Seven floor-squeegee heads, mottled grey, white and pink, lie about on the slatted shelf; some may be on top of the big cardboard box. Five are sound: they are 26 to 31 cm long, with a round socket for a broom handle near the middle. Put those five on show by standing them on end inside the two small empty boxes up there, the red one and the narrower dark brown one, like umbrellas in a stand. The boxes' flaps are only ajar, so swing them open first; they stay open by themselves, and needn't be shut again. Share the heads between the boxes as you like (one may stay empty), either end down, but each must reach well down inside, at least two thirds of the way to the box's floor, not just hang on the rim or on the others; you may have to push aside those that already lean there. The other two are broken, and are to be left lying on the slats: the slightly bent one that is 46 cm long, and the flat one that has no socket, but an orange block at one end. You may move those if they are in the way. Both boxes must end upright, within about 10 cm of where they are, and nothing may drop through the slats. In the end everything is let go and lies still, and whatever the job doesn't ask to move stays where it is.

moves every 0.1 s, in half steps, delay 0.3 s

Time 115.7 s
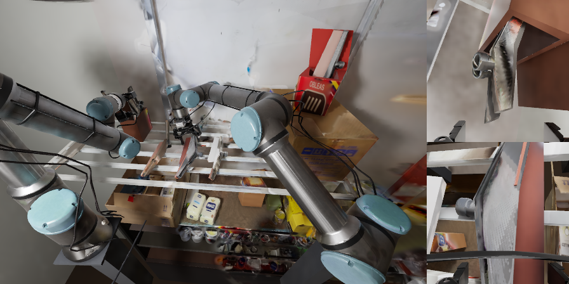C541 R471661437521596482402521502088 L389596458481530594406522474087

R501510497
R501510497
R499510498
R499510498
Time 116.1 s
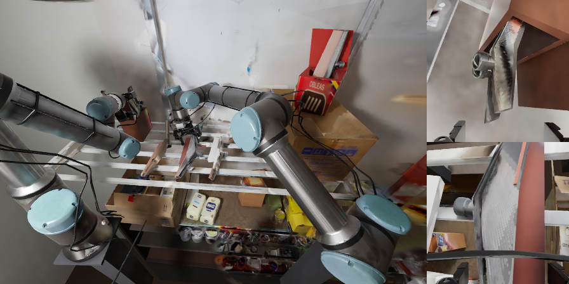C541 R471662436521596482402521502088 L389596458481530594406522474087

R499510498
R499510498499500498500
R501510497
R501508497
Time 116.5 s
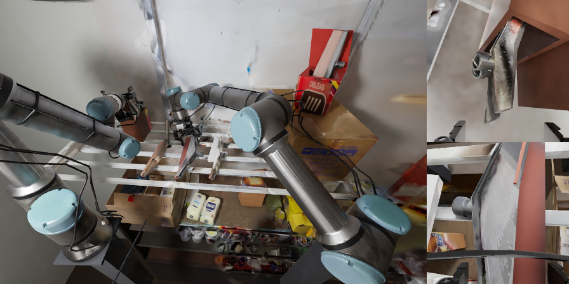C541 R471663436521596482402521502088 L389596458481530594406522474087

R499506498
R499504498
hold
hold
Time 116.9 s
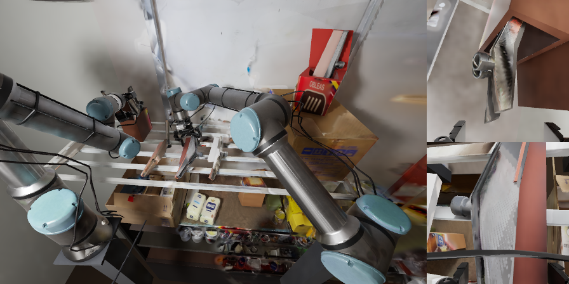C541 R472664436521596482402522502088 L389596458481530594406522474087

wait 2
R499500498500500500460
R499500498500500500460
R500498500500500500460
hold
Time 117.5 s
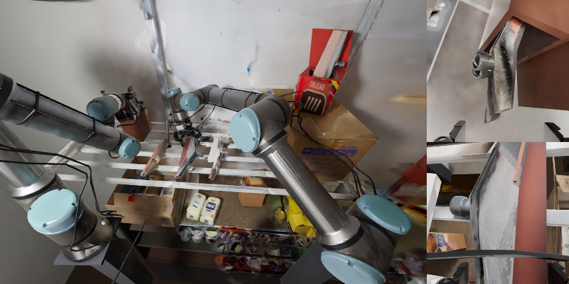C541 R472665436521596481402522502088 L389596458481530594406522474087

R500498500500500500460
R500498500500500500460
R500498500500500500460
hold
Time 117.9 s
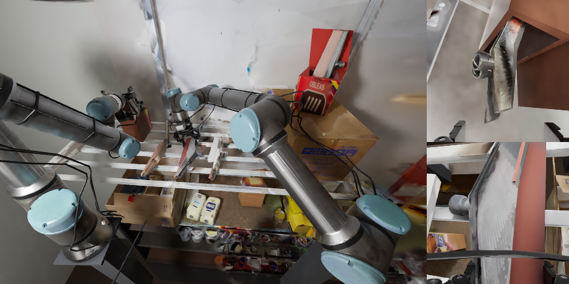C541 R471665436521596481402522502072 L389596458481530594406522474087

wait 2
R498486501
R500474500
R500464500
R500456500
R499450503
R499460503
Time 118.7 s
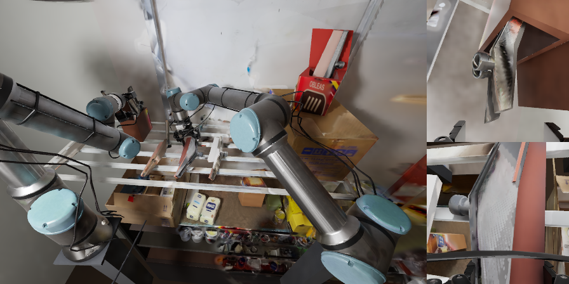C541 R472663436522596481403522502072 L389596458481530594406522474087

R499472503
R500482500
R500488500
R500492500
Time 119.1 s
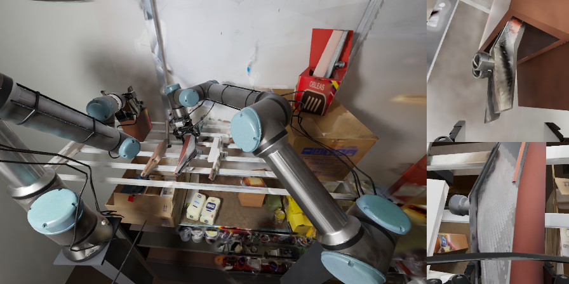C541 R471659436522596481403522502072 L389596458481530594406522474087

hold
hold
hold
hold
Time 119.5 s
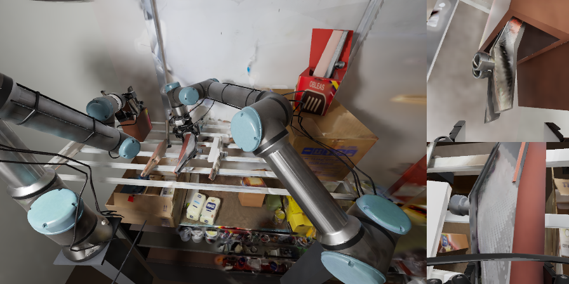C541 R471657436521596481403522502072 L389596458481530594406522474087

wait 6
R502488510506500500490
R509452539520500501490
R518392581543502500490
R531314625568506504490
R549234659592512505490
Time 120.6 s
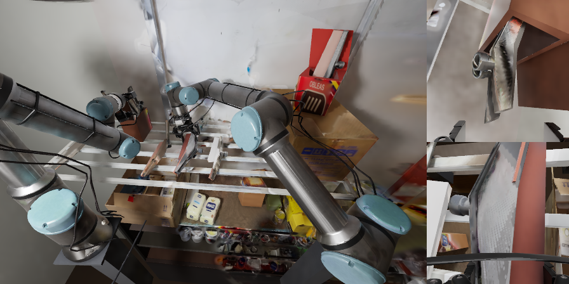C541 R472657437521596482403522502072 L389596458481530594406522474087

R542270632579512504490
R562212637593518507490
R550280596569514506490
R572218598583522509490
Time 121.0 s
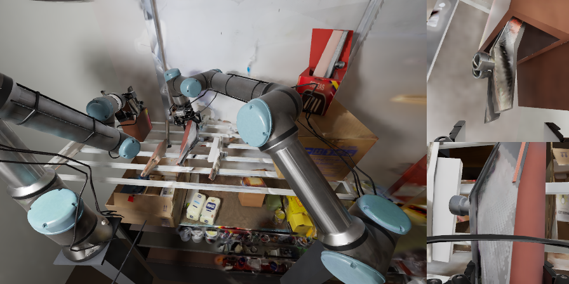C541 R475634452520597511402519511072 L389596458481530594406522474087

R559280569563518508490
R584218568577524511490
R567282547559520509490
R592232539571526511490
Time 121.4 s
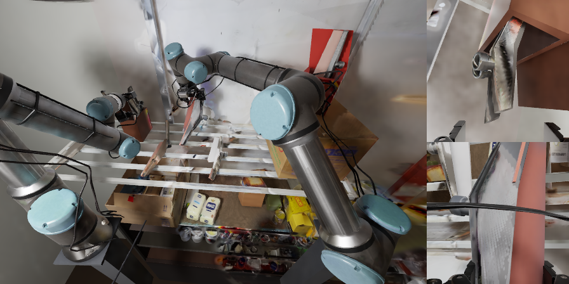C541 R481608464519591536403512521072 L389596458481530594406522474087

R574296525553520509490
R592266516561526513490
R598270503559526514490
R588298496552524512490
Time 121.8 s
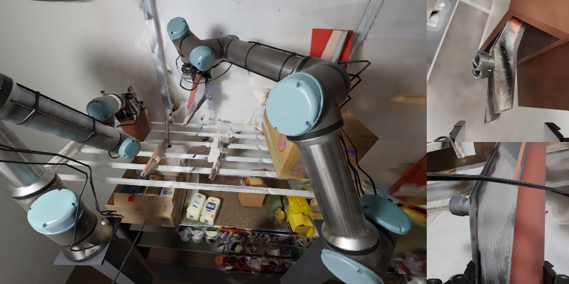C541 R491575471521576561406499533072 L389596458481530594406522474087

R566352494538518509490
R543408494524510506490
R524450495512506504490
R512474498505502502490
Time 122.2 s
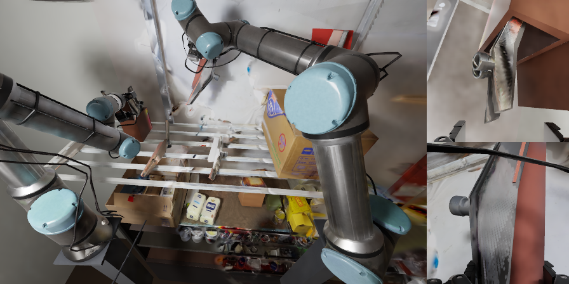C541 R500553472524564573409488540072 L389596458481530594406522474087

R506486500
R504492500
R502496499
hold
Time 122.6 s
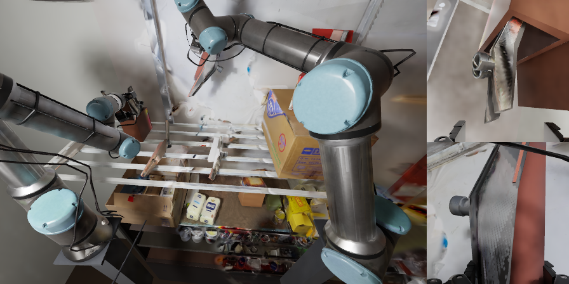C541 R504544471525559577411483542072 L389596458481530594406522474087

hold
hold
R508496503
R531482507504500499490
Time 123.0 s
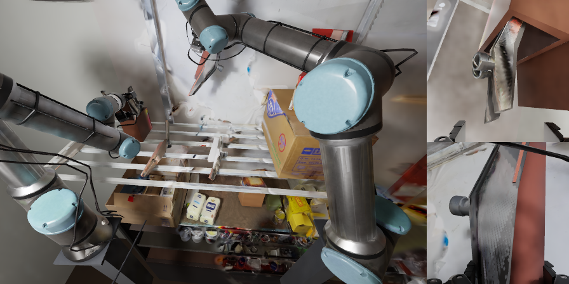C541 R505544471525558577411483542072 L389596458481530594406522474087

R570458516507498495490
R617432519510496492490
R665404522515496488490
R710380515519496484490
R750362502524496478490
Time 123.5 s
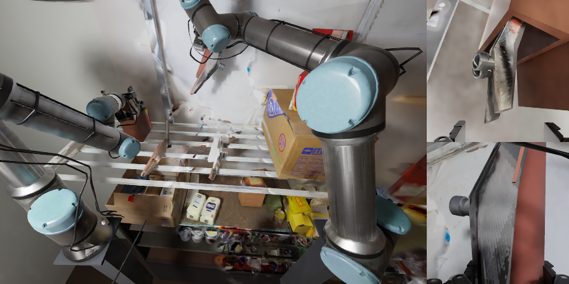C541 R508541472525557578411483541072 L389596458481530594406522474087

R702392495521498481490
R721386479523498476490
R739382457525500471490
R691406460520500475490
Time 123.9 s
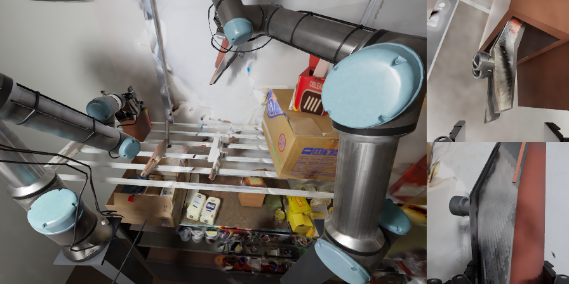C541 R531528474527550583409485538072 L389596458481530594406522474087

R714398438523502470490
R726396414525506465490
R679418426519506471490
R692416404520508464490
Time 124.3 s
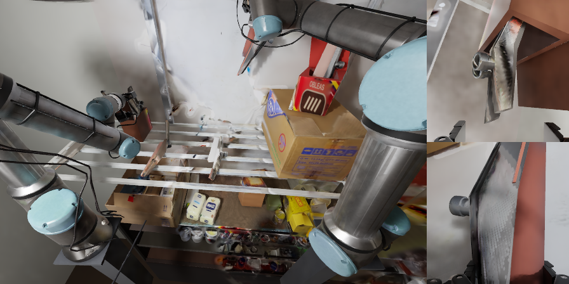C541 R561512470531537587407492537072 L389596458481530594406522474087

R692420387521510460490
R698422368522514457490
R689428356521516455490
R664440359520516458490
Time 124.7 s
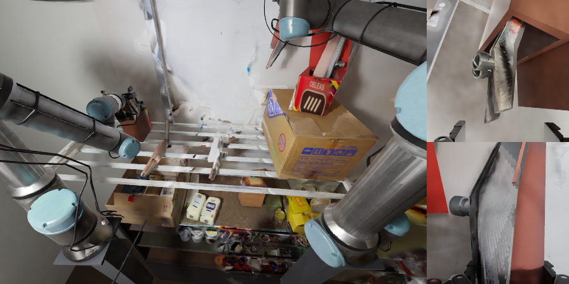C541 R585501460538524589408501539072 L389596458481530594406522474087

R632454376516516464490
R594470406511512472490
R558482439505508481490
R532492466502506489490
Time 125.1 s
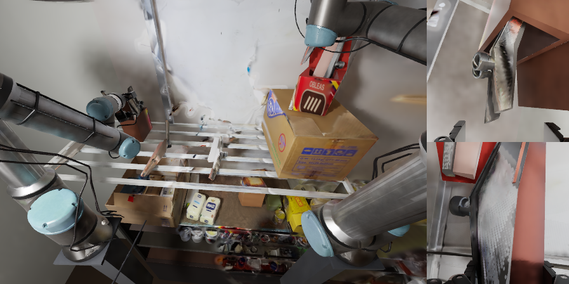C541 R605493445545510589411512544072 L389596458481530594406522474087

R517498483500502494490
R508502493
R504502499
hold
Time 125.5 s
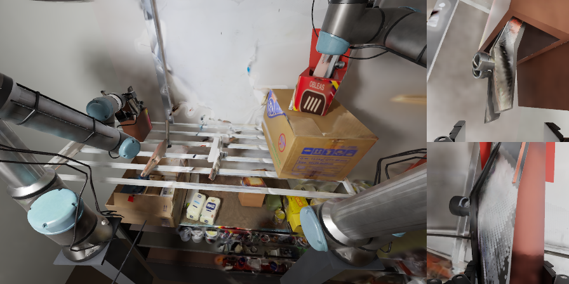C541 R614490436550502587414518548072 L389596458481530594406522474087

hold
hold
hold
hold
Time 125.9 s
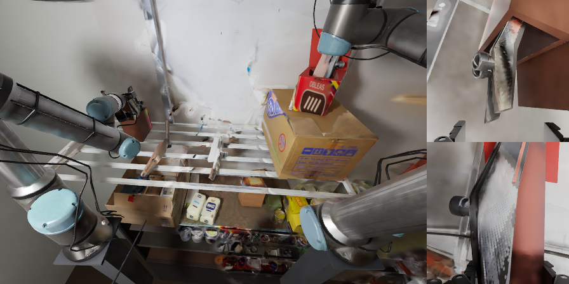C541 R614490435550502587415519548072 L389596458481530594406522474087

R501514502
R501526502
R501538504
R501544502499502503490
R501546502
R503546501
R501542502
R501542504497500503490
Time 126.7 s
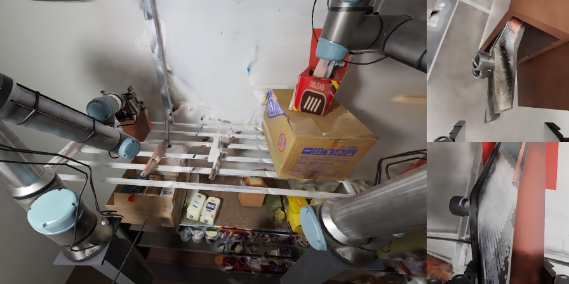C541 R615494436550503587415519549072 L389596458481530594406522474087

R502544506
R503546507494500502490
R505546507
R505546507494500502490
